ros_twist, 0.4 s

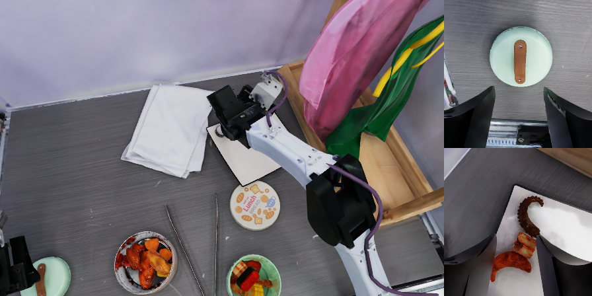R 570 -190 59, 61 -58 -53, -75 -64 -17, 50. L 250 418 102, 29 1 -96, 5 -100 1, 57. Camera 147 2 769, 42 -10 -90, -22 -98 0

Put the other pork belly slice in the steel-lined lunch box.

right_twist: {linear: {x: -0.002, y: 0.001, z: -0.002}, angular: {x: -0.01, y: 0.01, z: 0.00}}
right_gripper: {position: 0.050}
left_twist: {linear: {x: 0.000, y: 0.000, z: 0.000}, angular: {x: 0.00, y: 0.00, z: 0.00}}
left_gripper: {position: 0.058}
